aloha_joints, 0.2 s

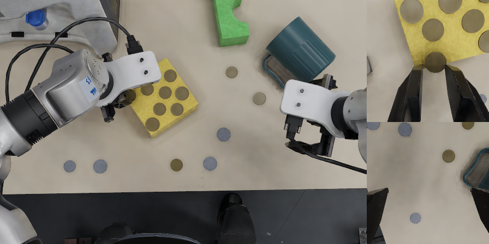R joints -71 -84 59 -4 38 30 64, 276 -186 102, 9 42 -90, 98 -21 -1, 84. L joints -96 54 -81 4 -55 63 -40, 310 92 69, 7 -24 -97, -93 -36 2, 22. Camera 138 -15 852, 16 1 -99, 5 -100 0
[-1.676, 0.936, -1.409, 0.071, -0.965, 1.092, -0.696, 0.26, -1.234, -1.458, 1.037, -0.072, 0.668, 0.532, 1.118, 0.99]

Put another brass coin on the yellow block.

[-1.672, 0.914, -1.426, 0.130, -0.928, 1.050, -0.716, 0.13, -1.234, -1.458, 1.037, -0.072, 0.668, 0.532, 1.118, 1.00]
